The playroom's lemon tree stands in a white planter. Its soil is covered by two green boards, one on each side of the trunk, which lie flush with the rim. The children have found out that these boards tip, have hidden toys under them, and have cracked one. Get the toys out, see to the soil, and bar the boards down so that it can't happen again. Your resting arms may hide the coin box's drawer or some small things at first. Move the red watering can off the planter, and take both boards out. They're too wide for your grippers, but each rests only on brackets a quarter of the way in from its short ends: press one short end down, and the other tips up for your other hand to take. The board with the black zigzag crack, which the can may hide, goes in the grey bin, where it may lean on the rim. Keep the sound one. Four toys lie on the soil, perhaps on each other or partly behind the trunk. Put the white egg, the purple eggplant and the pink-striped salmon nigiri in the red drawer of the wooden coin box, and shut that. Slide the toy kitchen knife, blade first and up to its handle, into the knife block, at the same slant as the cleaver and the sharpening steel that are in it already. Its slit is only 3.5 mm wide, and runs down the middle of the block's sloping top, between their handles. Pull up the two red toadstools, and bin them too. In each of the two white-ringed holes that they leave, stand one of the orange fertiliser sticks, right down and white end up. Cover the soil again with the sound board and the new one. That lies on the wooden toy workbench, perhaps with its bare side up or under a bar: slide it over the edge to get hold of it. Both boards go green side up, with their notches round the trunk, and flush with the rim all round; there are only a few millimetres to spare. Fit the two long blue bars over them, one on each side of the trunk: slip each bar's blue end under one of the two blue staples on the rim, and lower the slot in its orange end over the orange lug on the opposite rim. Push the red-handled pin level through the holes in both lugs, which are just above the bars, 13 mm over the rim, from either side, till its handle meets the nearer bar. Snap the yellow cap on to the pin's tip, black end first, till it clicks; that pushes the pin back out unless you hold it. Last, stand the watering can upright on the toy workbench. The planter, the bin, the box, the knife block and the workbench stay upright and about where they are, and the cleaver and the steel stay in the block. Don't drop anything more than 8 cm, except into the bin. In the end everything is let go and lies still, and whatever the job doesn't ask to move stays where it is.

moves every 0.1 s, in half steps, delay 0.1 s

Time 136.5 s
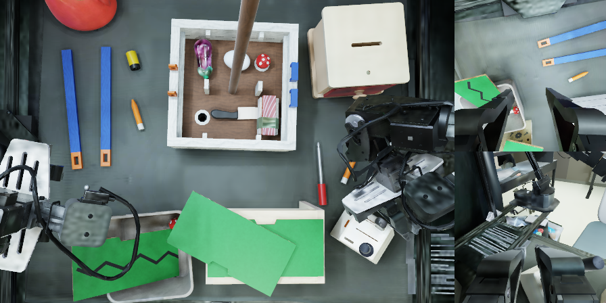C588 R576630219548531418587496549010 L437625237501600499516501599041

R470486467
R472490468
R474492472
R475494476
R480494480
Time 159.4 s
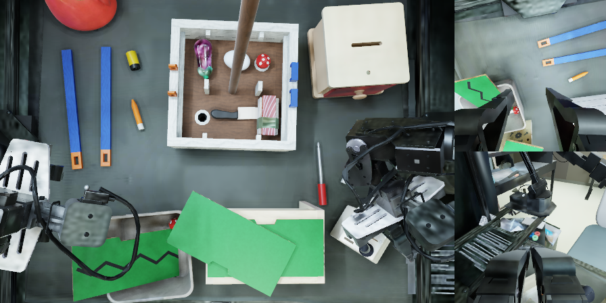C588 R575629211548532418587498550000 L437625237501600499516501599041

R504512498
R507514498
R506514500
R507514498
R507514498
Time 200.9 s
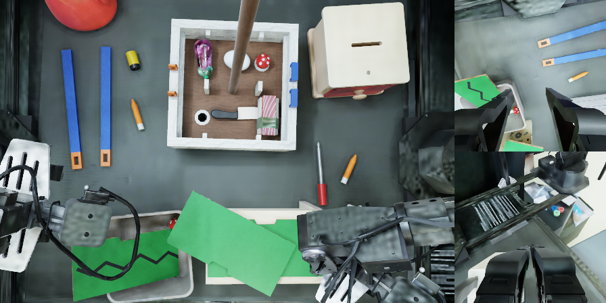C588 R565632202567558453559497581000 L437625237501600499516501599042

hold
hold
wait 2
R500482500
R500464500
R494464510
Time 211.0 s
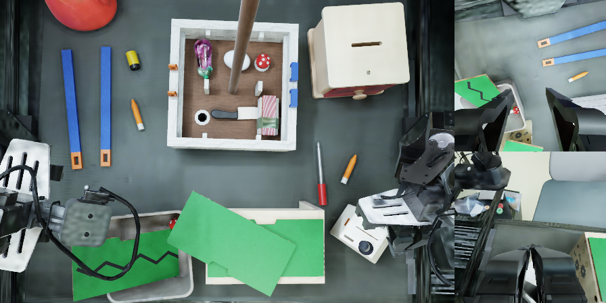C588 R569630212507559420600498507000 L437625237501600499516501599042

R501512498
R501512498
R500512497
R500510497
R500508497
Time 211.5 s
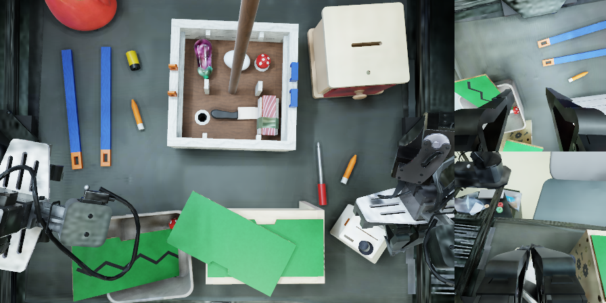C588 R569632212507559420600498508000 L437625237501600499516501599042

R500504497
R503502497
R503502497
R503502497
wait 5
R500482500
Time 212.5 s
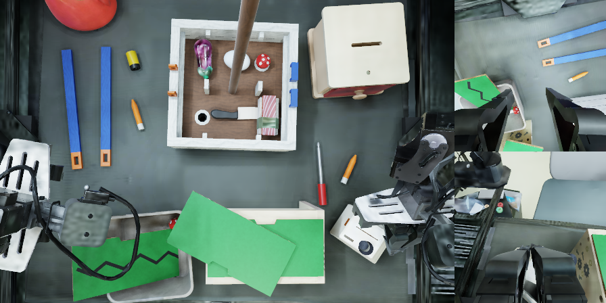C588 R569632212507559419600498508000 L437625237501600499516501599042

R500462500497496500500
R498462506496484499500
R492472512496470499500
R492480519494462498500
R493484520493456496500
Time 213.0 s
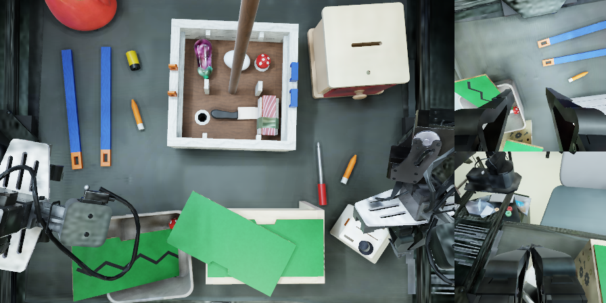C588 R570628213518555419598496520000 L437625237501600499516501599042

R493484520493454496500
R493484520493454496500
R494484519493454496500
R494484519493454496500
R494486519493458499500
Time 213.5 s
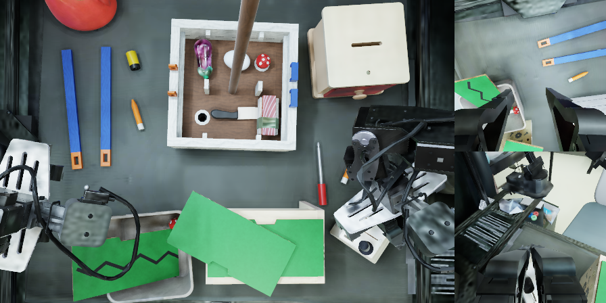C588 R569625217547548426586494551000 L437625237501600499516501599042

R496486517494460500500
R495488515496466499500
R495488512496470499500
R497490510497476500500
R497492510499480502500
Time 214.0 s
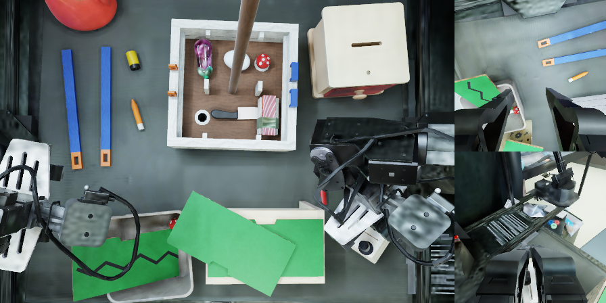C588 R568624221566542438570496571000 L437625237501600499516501599042

R496492507499482502500
R496492507499484502500
R496496507500486503500
R498500506500488503500
R497504503500490503500
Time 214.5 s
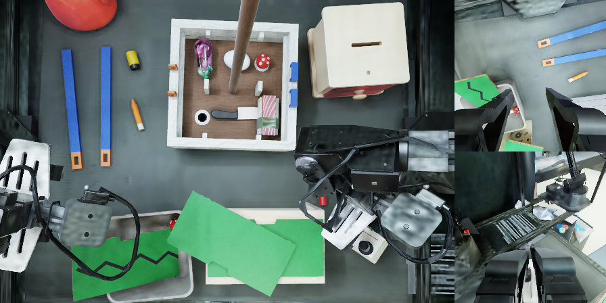C588 R568623222573540444562497578000 L437625237501600499516501599042

R497506503500492503500
R497508503500494503500
R497508503502494504500
R499510502503496503500
R499510502
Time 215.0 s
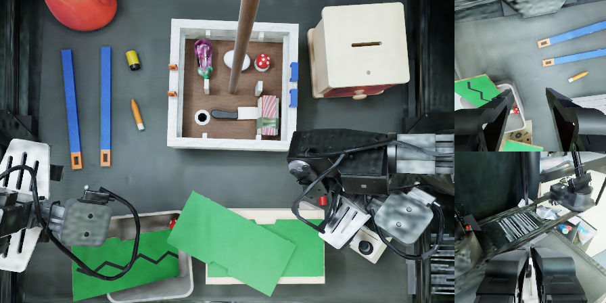C588 R567626222575540446559497581000 L437625237501600499516501599042

R499510502
R500510500
R502506501
R504502501
R504500501
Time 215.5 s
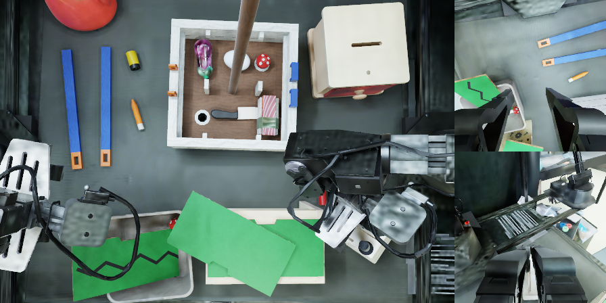C588 R567628223574540447559497581000 L437625237501600499516501599042

hold
hold
hold
hold
hold
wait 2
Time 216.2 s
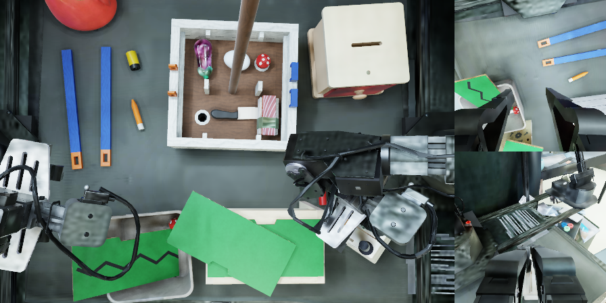C588 R567628223575541448558497581000 L437625237501600499516501599042

hold
R501502498
R500506500
R500508500
R500510500
R500512500
R497514500
R497514500
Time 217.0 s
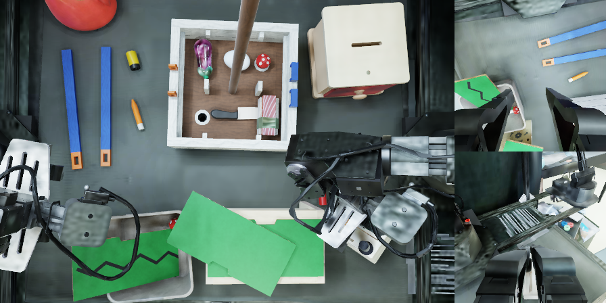C588 R567629223575542448558498581000 L437625237501600499516501599042

R497516500
R498516499
R500518500
R497522500
R497524500
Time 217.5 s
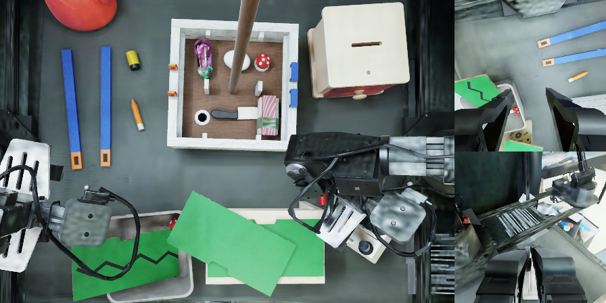C588 R567630223575541448558498582000 L437625237501600499516501599042

R497524500
R497524500
R497524500
R497522500
R497522500
R496522502
R496522502
R496522502
R497524500
R497522500
R496522502
R496522502
R497522500
R497522500
R497522500
R497504500
R497484500
R509484489
R518486479
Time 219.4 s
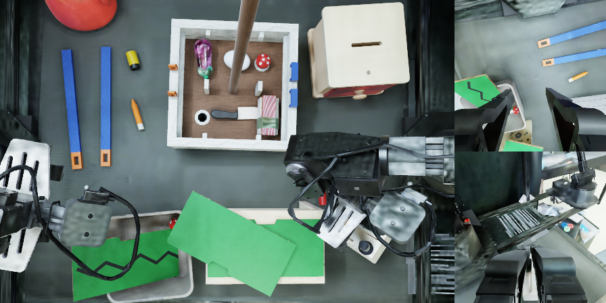C588 R568629222575541448558498582000 L437625237501600499516501599042

R523492473
R522496474
R520500477
R515500479
R513500482
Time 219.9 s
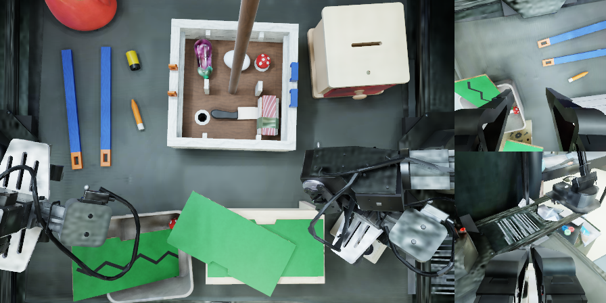C588 R573628218575541448557498582000 L437625237501600499516501599042

R510500485
R509500489
R508500491
R506500490
R505502488
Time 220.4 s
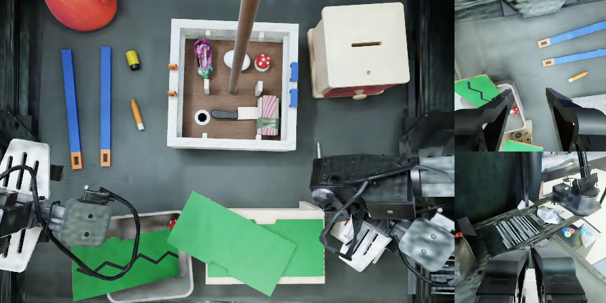C588 R575627215575541448557498582000 L437625237501600499516501599042

R506502490
R506500490
R504500493
R501500496
hold
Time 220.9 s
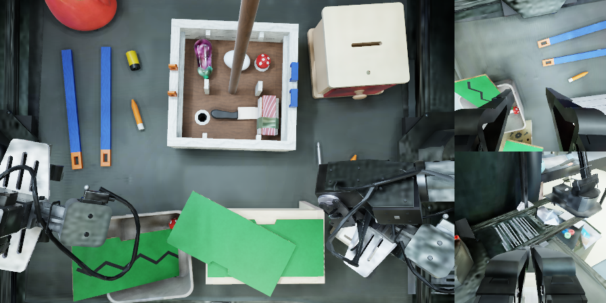C588 R577627213575541448557498582000 L437625237501600499516501599042

hold
hold
hold
hold
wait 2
R498504499
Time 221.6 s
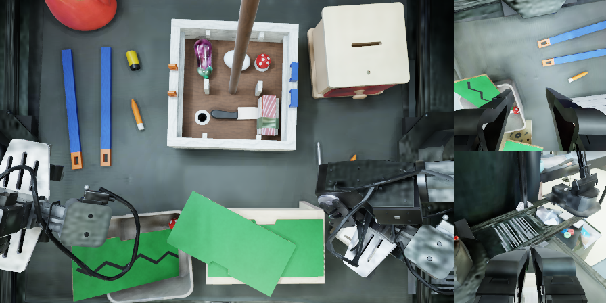C588 R577627213575541448558497581000 L437625237501600499516501599042

R498508499
R500510500
R502514501
R502514501
R502514501
R500514500
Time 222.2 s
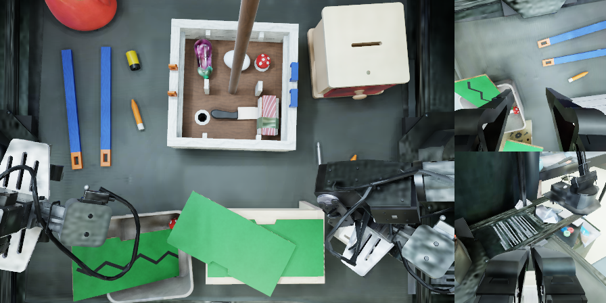C588 R576629213574542448559497581000 L437625237501600499516501599042

R502514501
R502514501
R502514501
R500514503
R500514503
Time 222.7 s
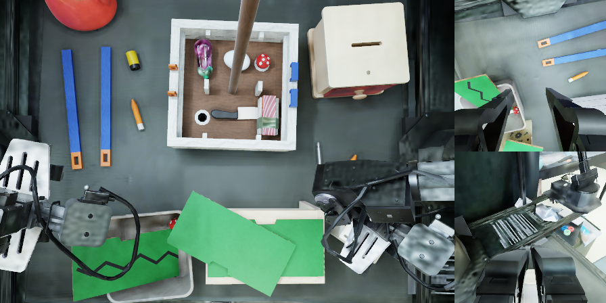C588 R576631213574542448559497581000 L437625237501600499516501599042

R500510500
R502508501
R502508501
R502508501
R502508501
R502508501
R502508501
R502508501
R502508501
R502508501
R502508501
R502508501
R502508501
R502508501
R500500503
R500494503
R500486503
R500482503
R500480503
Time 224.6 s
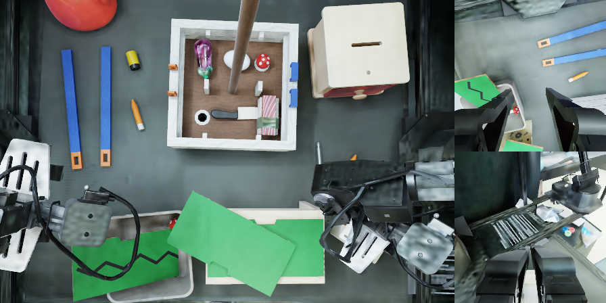C588 R577631213575541448558497581000 L437625237501600499516501599042

R499480504
R499484507
R498486509
R498490511
R500492513
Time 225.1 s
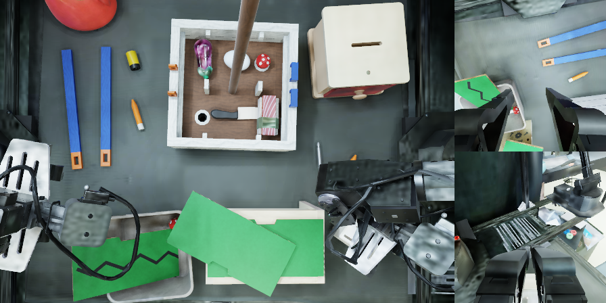C588 R578629214576540449557497582000 L437625237501600499516501599042

R500492513
R502492513
R502494510
R499494507
R499496504
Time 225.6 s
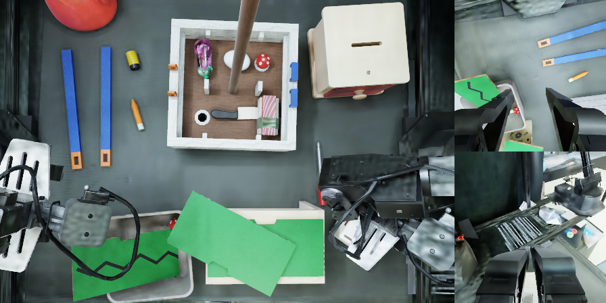C588 R578628215575541448558496582000 L437625237501600499516501599042

R499496504
R499496504
R499496504
R499496504
R499496504
R499496504
R500498503
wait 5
R499502502
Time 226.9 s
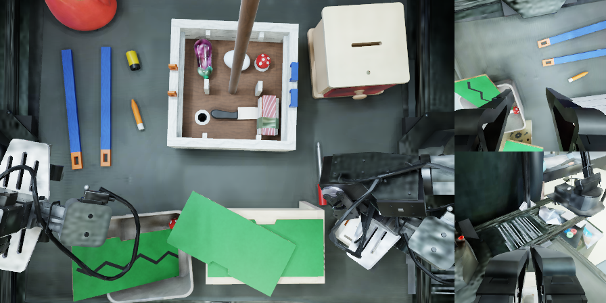C588 R578628216575541448558497581000 L437625237501600499516501599042

R500506500
R500510500
R500512500
R497514500
R497514500
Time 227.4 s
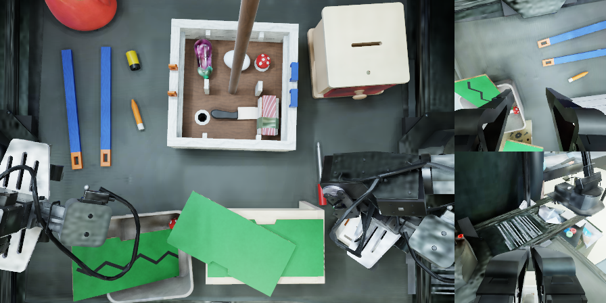C588 R578629216575542448558498582000 L437625237501600499516501599042

R500514500
R500514500
R500514500
R498514499
R500516500
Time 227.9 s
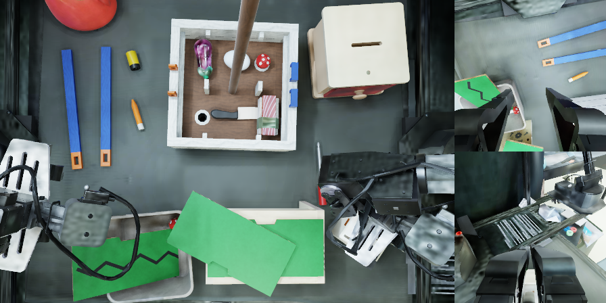C588 R578631216575542448558498582000 L437625237501600499516501599042

R500516500
R500512500
R498508499
R500504500
hold
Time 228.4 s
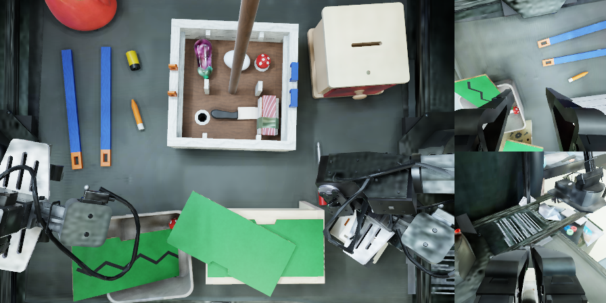C588 R578632216575542448558498581000 L437625237501600499516501599042

hold
R500504500
hold
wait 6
R498482499
R497464500
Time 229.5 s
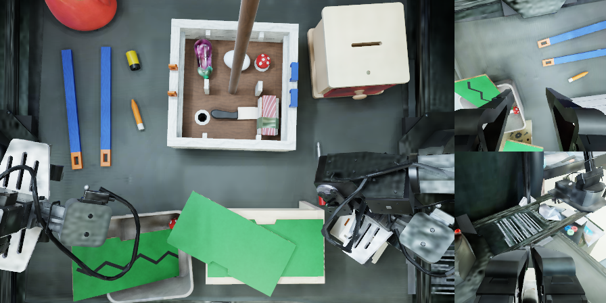C588 R578633216575541448558497582000 L437625237501600499516501599042

R487466502505506510500
R476474506511510518500
R472486508513514522500
R472492508513514522500
R475494508513512519500
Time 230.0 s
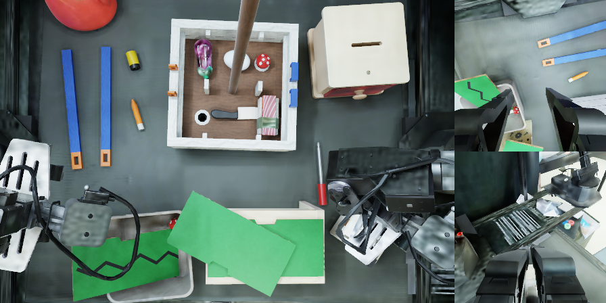C588 R577629217570548447562496578000 L437625237501600499516501599042

R476494506510510516500
R478494505508508515500
R480494504508508512500
R482494503508508512500
R483494504507506511500
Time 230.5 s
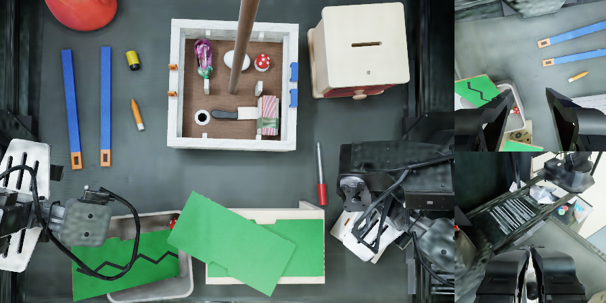C588 R574629218562557446567496574000 L437625237501600499516501599042

R485492503505506510500
R485492503505506510500
R486492501503504508500
R487492502503504508500
R487492502503504508500
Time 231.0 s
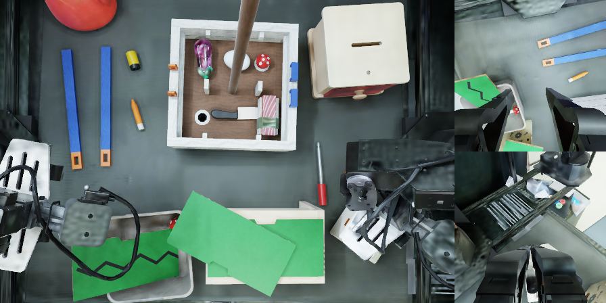C588 R573629219558561447570496572000 L437625237501600499516501599042

R487492502503504508500
R487492500502504507500
R487492500502504507500
R489492501502502507500
R489492501500502506500
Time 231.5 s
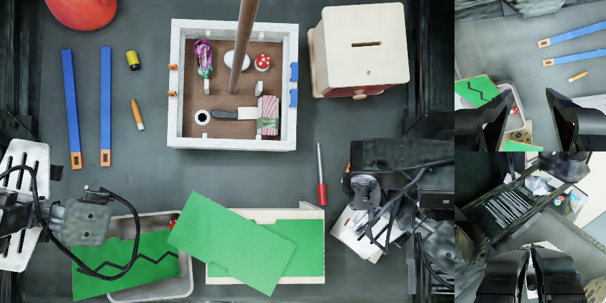C588 R572629219556563447571496570000 L437625237501600499516501599042

R490492499
R490492499
R490492499
R490492499
R490492499
R493494499
R496496499
hold
